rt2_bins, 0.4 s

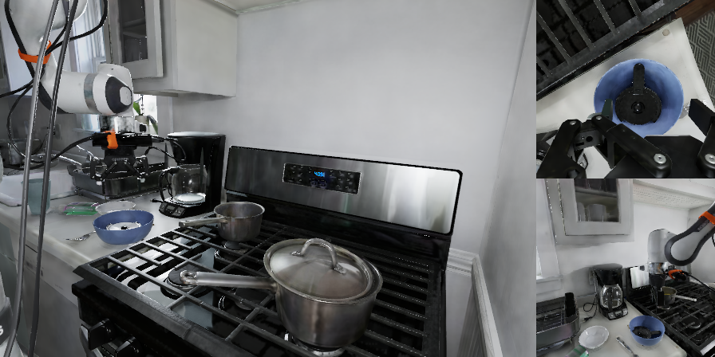R 419 288 165, -1 0 -100, -85 53 1, 88. Camera -65 -463 400, 85 47 -22, 49 -87 4

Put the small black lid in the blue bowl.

1 128 128 128 128 128 128 0
